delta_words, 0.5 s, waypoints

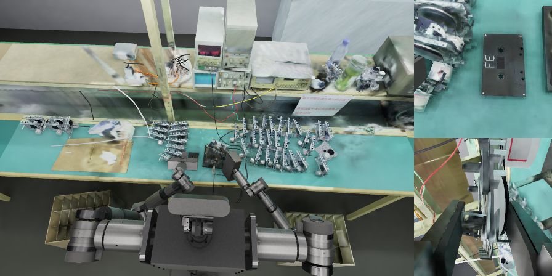R 79 1209 637, -43 22 88, -17 93 -32, 24. L -120 1226 603, 4 77 64, 100 -1 -6, 77. Camera 1351, 0 86 52, 100 0 0

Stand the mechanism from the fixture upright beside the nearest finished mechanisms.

R right 31 up 38 near 43 tipnear 23 cw 12 tipleft 20 close 19 L right 0 close 1
